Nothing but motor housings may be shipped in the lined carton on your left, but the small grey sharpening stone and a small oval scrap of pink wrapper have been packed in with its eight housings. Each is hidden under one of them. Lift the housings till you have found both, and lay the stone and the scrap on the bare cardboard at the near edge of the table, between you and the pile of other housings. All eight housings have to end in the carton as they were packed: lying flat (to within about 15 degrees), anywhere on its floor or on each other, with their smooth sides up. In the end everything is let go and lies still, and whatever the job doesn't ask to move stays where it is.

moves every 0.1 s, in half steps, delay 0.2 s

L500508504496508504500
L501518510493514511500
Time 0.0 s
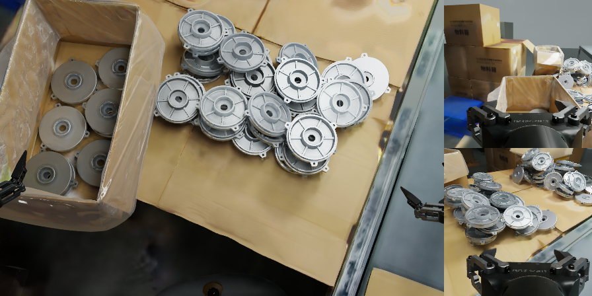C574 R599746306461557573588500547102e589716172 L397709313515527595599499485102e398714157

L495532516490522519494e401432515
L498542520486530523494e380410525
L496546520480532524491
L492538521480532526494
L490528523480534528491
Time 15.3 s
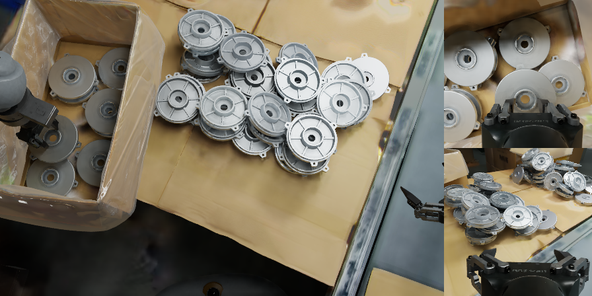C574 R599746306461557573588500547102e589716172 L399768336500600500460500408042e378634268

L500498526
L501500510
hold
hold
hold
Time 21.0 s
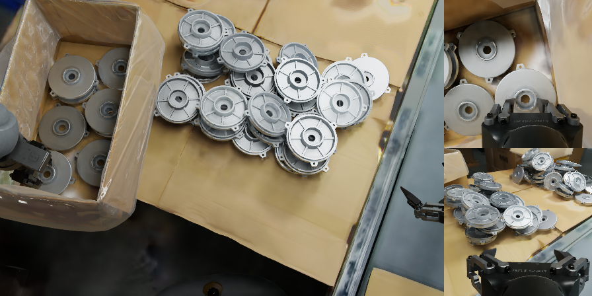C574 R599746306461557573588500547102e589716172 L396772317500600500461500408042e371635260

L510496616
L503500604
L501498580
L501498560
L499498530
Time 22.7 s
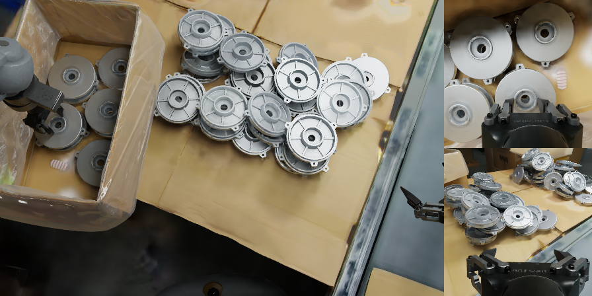C574 R599746306461557573588500547102e589716172 L398775343501600501460501408051e383641275

hold
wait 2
L500492496500490500500
L499480494500478498500
L499472488502464496500
L499474484504456496500
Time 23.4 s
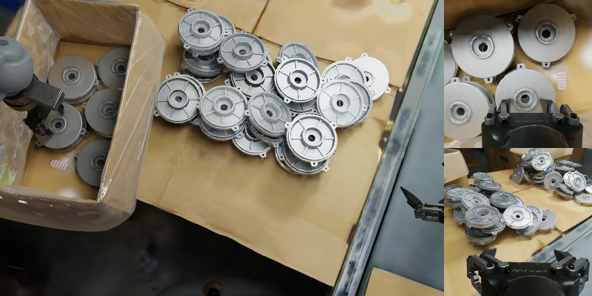C574 R599746306461557573588500547102e589716172 L398773342501600501468501405053e381641273

L501484472503448494500
L503490468503442492500
L501496464501440492500
L503498462503440494500
L503498462503440494500
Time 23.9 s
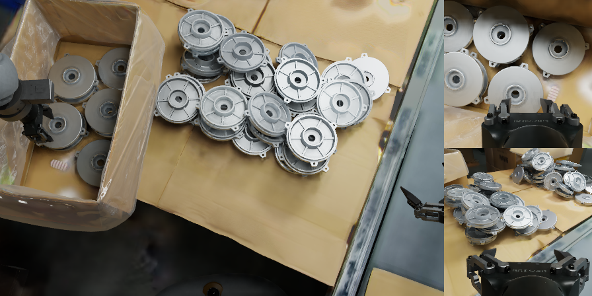C574 R599746306461557573588500547102e589716172 L397770336505600505518504402053e373640264

L504498459503442492500
L505502463503442492500
L504508459501442492500e494468480
L503510466501442494500e510450497
L492508473502444498500
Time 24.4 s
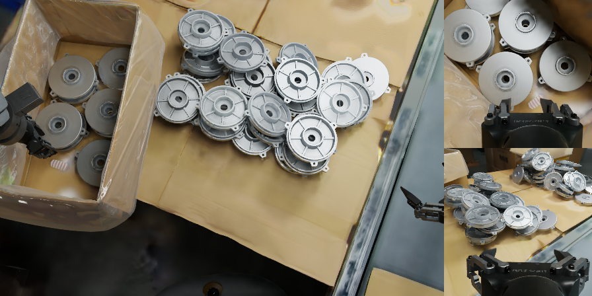C574 R599746306461557573588500547102e589716172 L399771327508599511569502427053e364642253

L495524468502452496500
L497536466502458496500e491506489
L502544474500468496500e507498511
L499542484500478500500
L497524494500490500500
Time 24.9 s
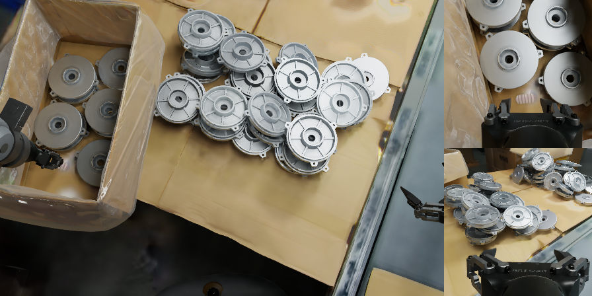C574 R599746306461557573588500547102e589716172 L398778321506598517594501465054e364638251

L499510492e505498508
Le505492506
hold
hold
hold
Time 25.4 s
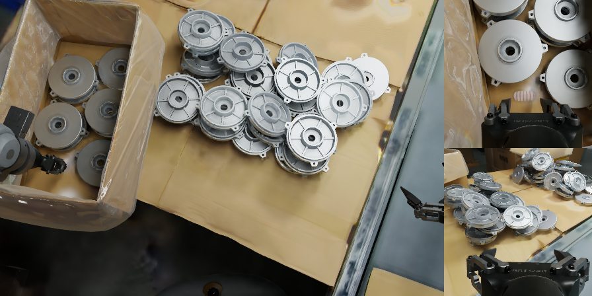C574 R599746306461557573588500547102e589716172 L398780320505599516594500467054e366639254

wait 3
L500514502
L499530506
L496536502e526498538
L496532502e530492539
L492522501
L492514499
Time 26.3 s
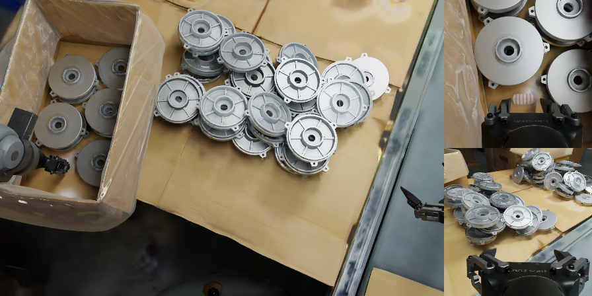C574 R599746306461557573588500547102e589716172 L398785321506598517594500467054e368639258

L496508496500500500495
L498504498500500500495e511494511
L498504498500500502492e511492511
L498504496498500502492
L498504496498500500492
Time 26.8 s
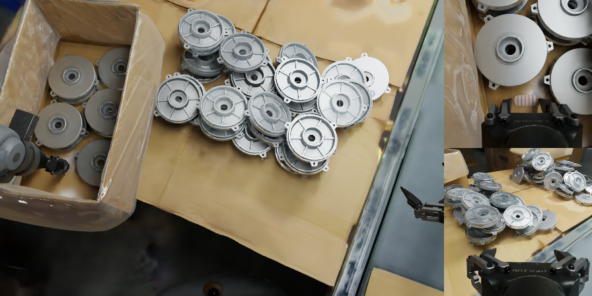C574 R599746306461557573588500547102e589716172 L398787321506598517594500467047e371638261

L496504496500500500492
L494504497500500502492
L496504496500500502492
L496504496498500502495
L494504497498500500506
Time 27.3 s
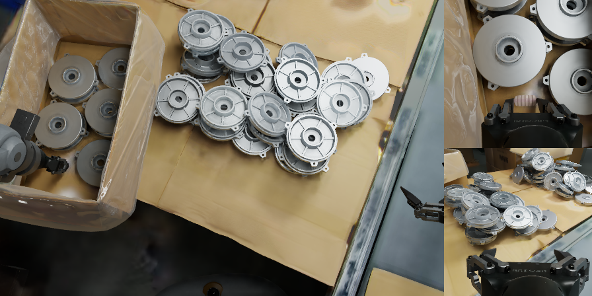C574 R599746306461557573588500547102e589716172 L398787322505598517594501467043e371637261

L496490496
L496476496
L498458500
L500450500e511450493
L500458500e520450502
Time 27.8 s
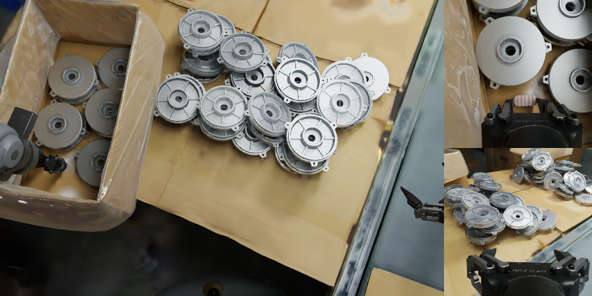C574 R599746306461557573588500547102e589716172 L397781321506599516594500467043e371633260

L500466500
L498486496
L500496498
Le506496503
hold
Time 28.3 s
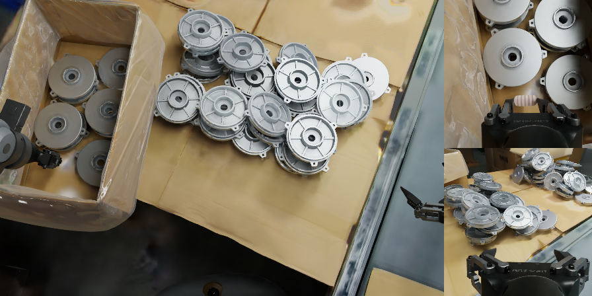C574 R599746306461557573588500547102e589716172 L398775322506599516594500467043e373627259

hold
hold
hold
L504480500504500502500
L506460501508500501500
L514432501512500501500
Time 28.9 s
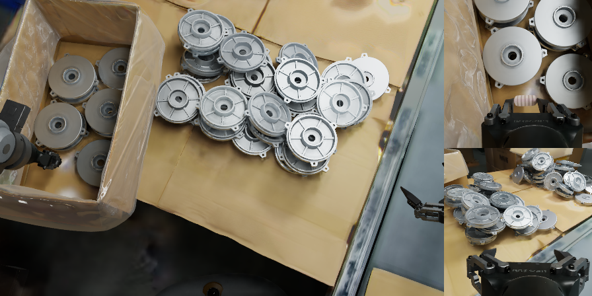C574 R599746306461557573588500547102e589716172 L398773322505598518594502467043e373623256

L514414499514500501500e503434449
L522390498518500500500e506422435
L522378496520502502500
L539378492522502502500
L551384489524500502500
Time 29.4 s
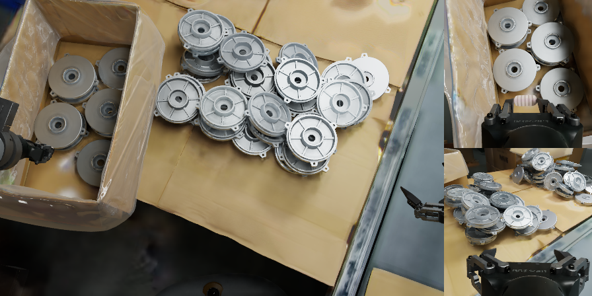C574 R599746306461557573588500547102e589716172 L400750323503595532594508468043e373611244

L581402481514502495500e519446438
L602418475505504488500e533446461
L614442476494506480500
L624464473488506477500
L626490473486504477500
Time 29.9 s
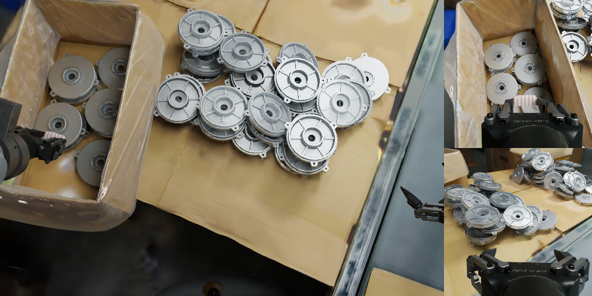C574 R599746306461557573588500547102e589716172 L421726319511591540595503468043e377599231

L630506470484506477500e537486553
L626528469484506477500e536498569
L622540473484506477500
L610564472486502495500
L600576477491500513500
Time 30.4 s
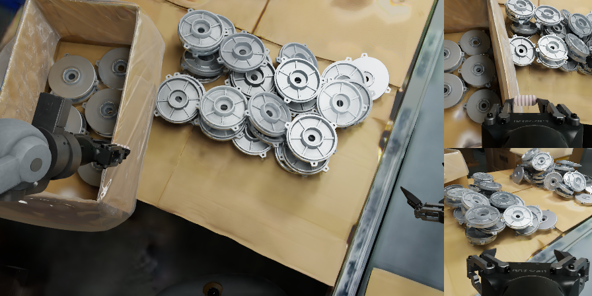C574 R599746306461557573588500547102e589716172 L456730311531591526592478467043e388598247

L592592474492504519500e590534628
L580604475492504521500e580566627
L573610481494502519500
L571612486494502519500
L561616486494500519500e575618598
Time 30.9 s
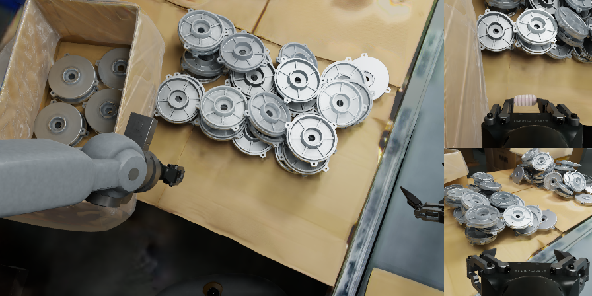C574 R599746306461557573588500547102e589716172 L475752307517596521594491467043e406609273

L559614491494500519500e558640585
L541608492495498510500
L528596501
L505572506e480594520
L500554502e459590510
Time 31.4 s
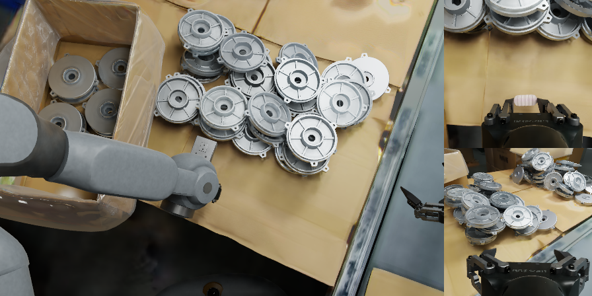C574 R599746306461557573588500547102e589716172 L486780304505598517594501467043e422633291

L502530500
L504516500
L502506502500500498514e465538495
L502504500500500498514e457548494
L502502498498498498511
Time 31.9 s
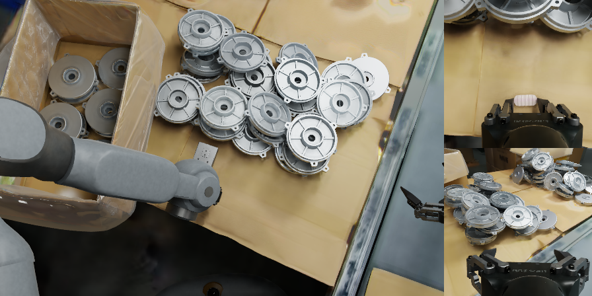C574 R599746306461557573588500547102e589716172 L486787305505598517594501467045e418646293

L504500498
hold
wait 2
L492482503502504502500
L486464505504508504500
L477432508509512505500e456468482
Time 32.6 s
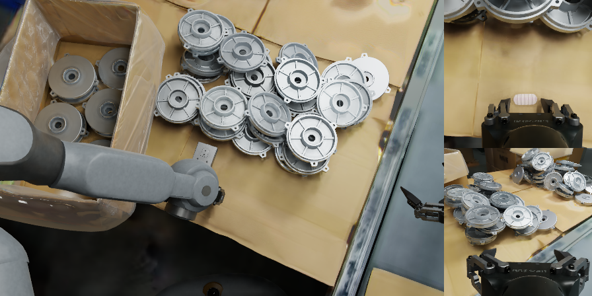C574 R599746306461557573588500547102e589716172 L486787304505599516594501467056e412649292

L470412507510514505500e441460473
L466390507512518505500
L463376509515522507500
L457370512517524507500
L457372508515524507500e438418435
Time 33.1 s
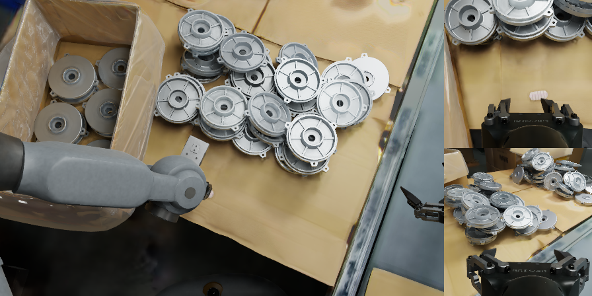C574 R599746306461557573588500547102e589716172 L477763307502597526589510455056e401636284

L449378509515522509500e435422424
L441380515517524509500
L421398519509530507500
L404414523501534508500e454400370
L386442528491534507500e515358372
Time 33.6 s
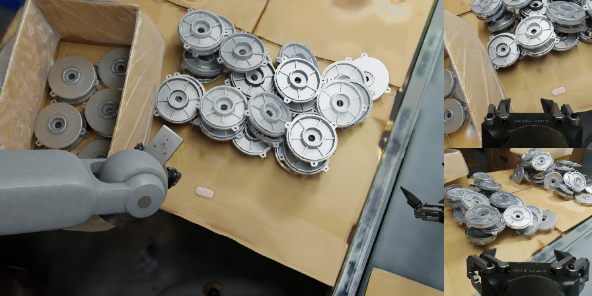C574 R599746306461557573588500547102e589716172 L460732312504593536572522435056e387613263

L363454536485538509500e540372392
L341484536475542510500e516436430
L325496542473546512500e507472467
L335532537471546515500e522492518
L350560534471546517500
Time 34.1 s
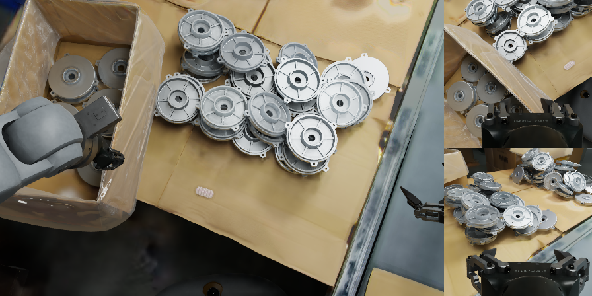C574 R599746306461557573588500547102e589716172 L438726318510597523548516414056e386599249

L416598522479532516500
L479622514487522511500
L514632499489522509500
L522630498491520509500
L520614498493514507500
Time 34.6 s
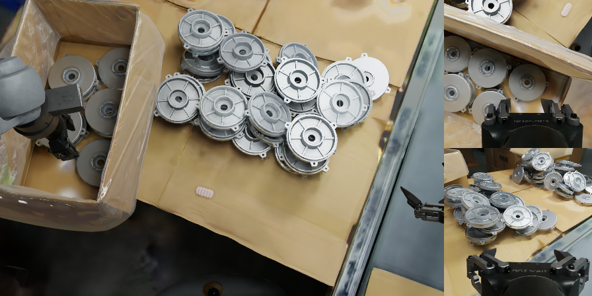C574 R599746306461557573588500547102e589716172 L421751322502600504519504402056e393607264

L510602499496508502500
L502572504
L500554502
L503524506
L502508502
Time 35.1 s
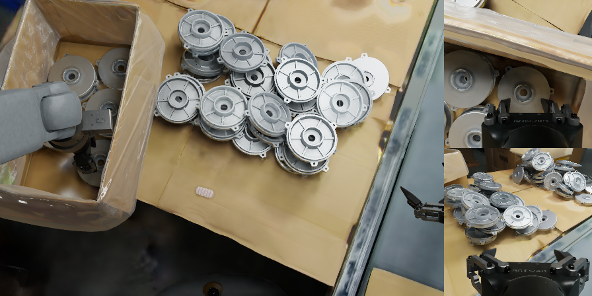C574 R599746306461557573588500547102e589716172 L423774321500600501512501401056e398621278

L502498504
L500498504
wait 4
L502514502
L504528504
L504534500
L502530500
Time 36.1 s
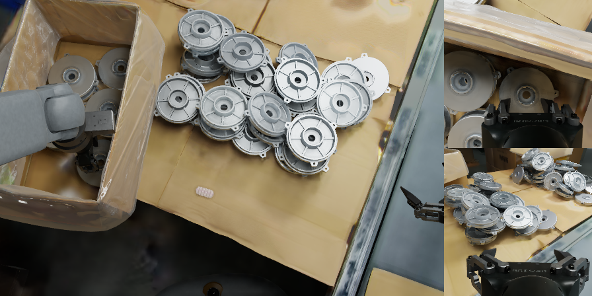C574 R599746306461557573588500547102e589716172 L424778322500600501511501401056e399625280

L502522500
L502516498
L502508498500498500472
L502504498500498500472
L500502502500500500479
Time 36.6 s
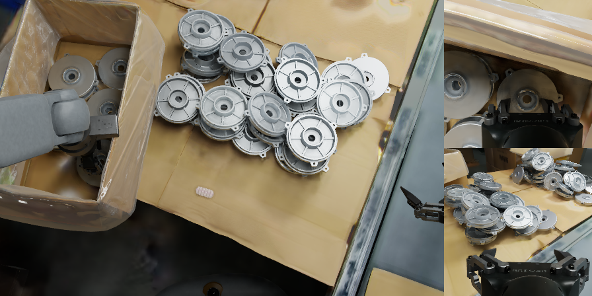C574 R599746306461557573588500547102e589716172 L424782322500600500512500401049e400628282

L498500502502500500486e508500503
L498500502502500502486
L498500500500500502486
L498480500
L498462500
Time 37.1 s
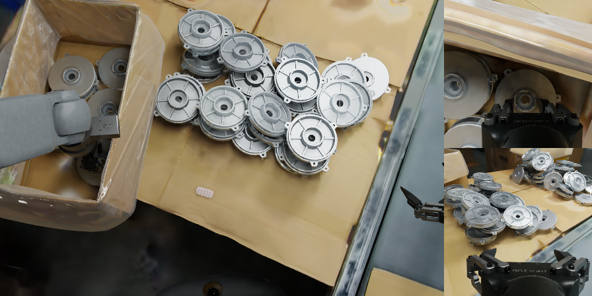C574 R599746306461557573588500547102e589716172 L425782322499600501512501401043e401626281

L496434502
L496420498
L475432490500492500490
L456450482500484500490
L421478467500472500490
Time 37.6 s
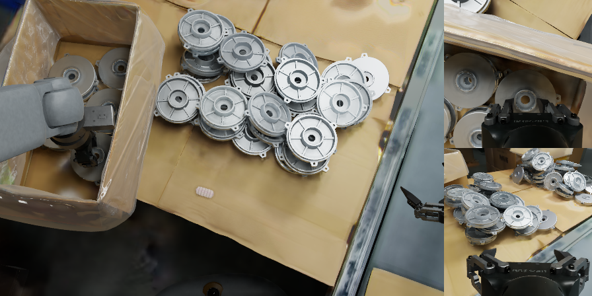C574 R599746306461557573588500547102e589716172 L423766322500600501513501401043e398618276

L406492464500466500490
L404502460498466500490
L419500467500470500490
L440498479500478500490
L458500484500486500490e495490488
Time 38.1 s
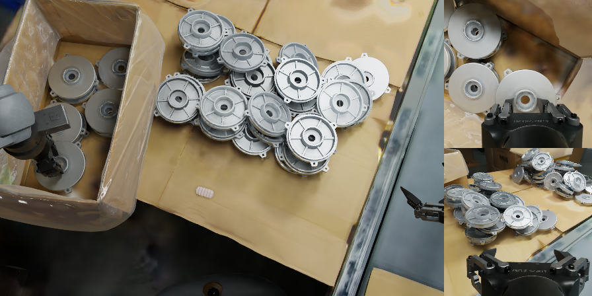C574 R599746306461557573588500547102e589716172 L401764313499600501541501409043e387614265

L479500494500492500490e506490497
L490498499
hold
hold
L500518500
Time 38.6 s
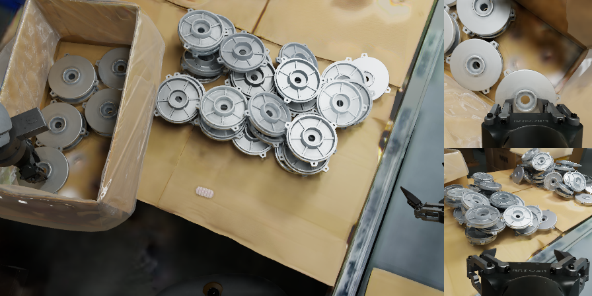C574 R599746306461557573588500547102e589716172 L397764312499600500545501411043e385614264

L498538502
L498562498
L498572500
L500562498
L500546500
L500526504
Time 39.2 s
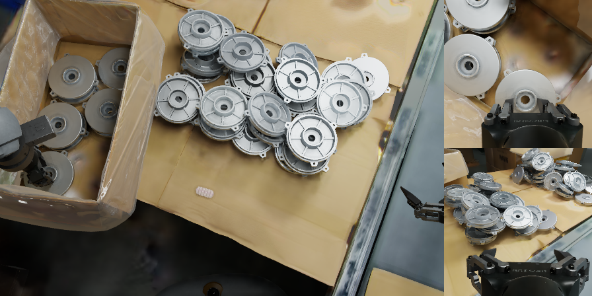C574 R599746306461557573588500547102e589716172 L396778312499600500545500411043e385621268

L500516502
L500506502502500500514
L502504500500500500512
L502502498500500498509
hold
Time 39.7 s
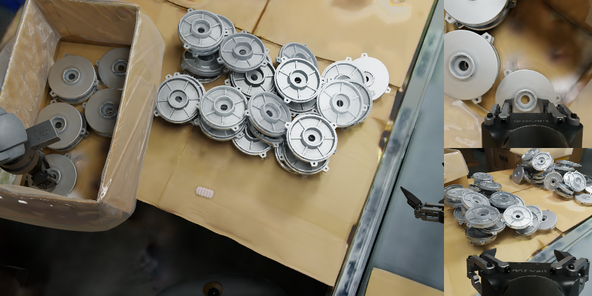C574 R599746306461557573588500547102e589716172 L396781312499600501545501411051e385625271

Le506498503
Le509498505
hold
L498480500500502502500
L498462500
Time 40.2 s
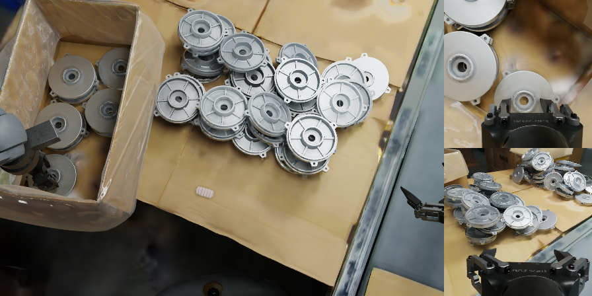C574 R599746306461557573588500547102e589716172 L397781312500600501545501411053e386624271

L514454517500506500500
L525456528498510500500
L545470558500512500500
L560484581502514500500
L570494590500514500500
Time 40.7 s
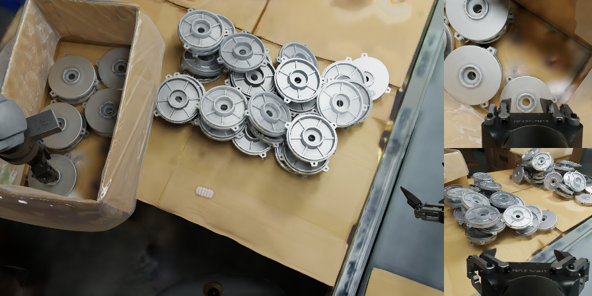C574 R599746306461557573588500547102e589716172 L404771321500600500538501407053e393620274

L571492594500514500500
L569492598502514500500
L565492597502514500500
L556494581502512502500
L544494570502510502500e528536526
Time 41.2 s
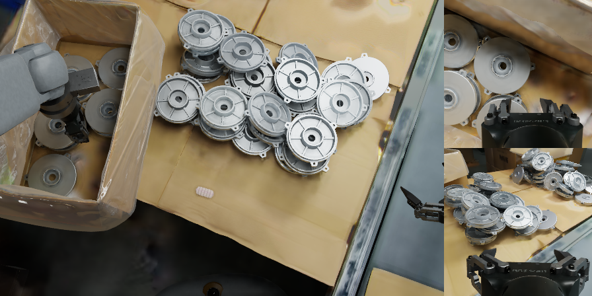C574 R599746306461557573588500547102e589716172 L422769343500600500525500403053e406625284

L530498547500508500500e509534515
L523500534
L510500517
L503502506
L498504498
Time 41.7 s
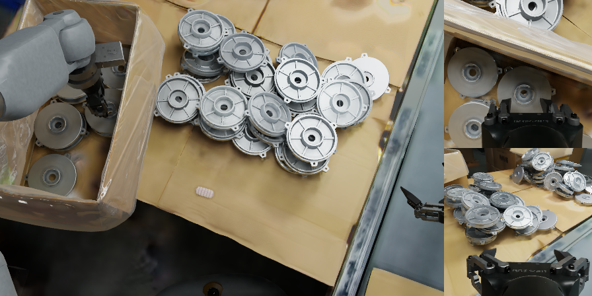C574 R599746306461557573588500547102e589716172 L429768353500600501521501402053e412631288

L498504496
L498504496
L498504496
L498504496
L498504496
L498504498
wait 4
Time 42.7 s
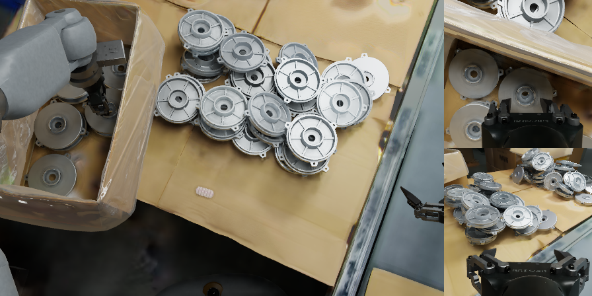C574 R599746306461557573588500547102e589716172 L428768353500600500521501402053e412632289

L500514500
L500528500
L502534500
L502530502
L502518502e484520501
L502512502e482516498
L504504502502500498475
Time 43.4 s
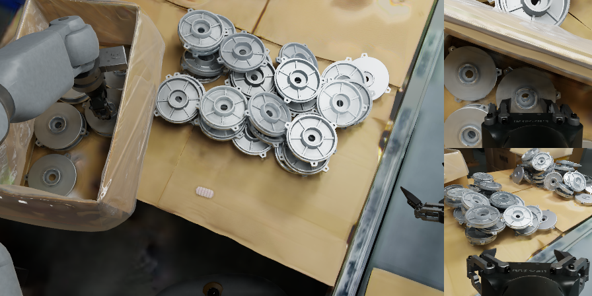C574 R599746306461557573588500547102e589716172 L428775352499600500520500402053e412636290

L504500502502502500475
L502502500500502500482
L502502502500500500486
L502502502500500500486
L502502502502500500486
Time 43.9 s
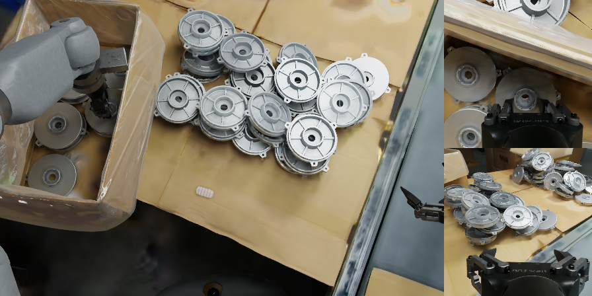C574 R599746306461557573588500547102e589716172 L428775352500600500521500402043e410637289

L502480502
L502458502
L499440484
L495436466
L491462422
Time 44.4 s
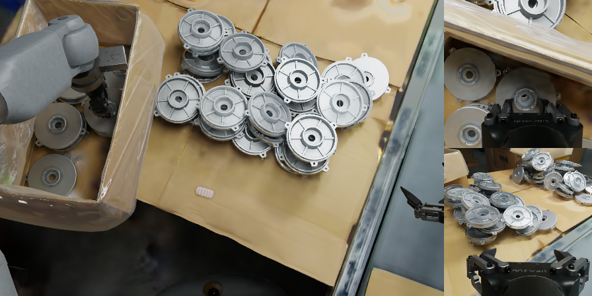C574 R599746306461557573588500547102e589716172 L428769351500600501521501402043e408632287

L490486392
L489502380
L494502390
L499498420
L499496442
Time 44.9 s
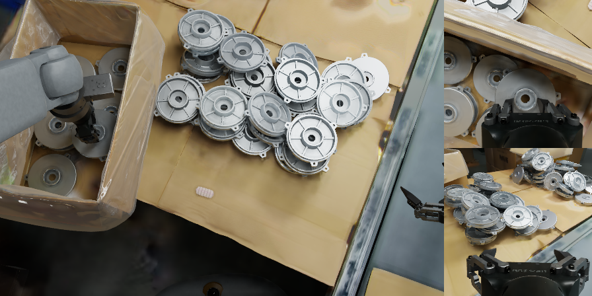C574 R599746306461557573588500547102e589716172 L424765329499600502521502402043e398621278

L502496474e509478493
L501496492e516484501
L500494504
L500496504
L500496504
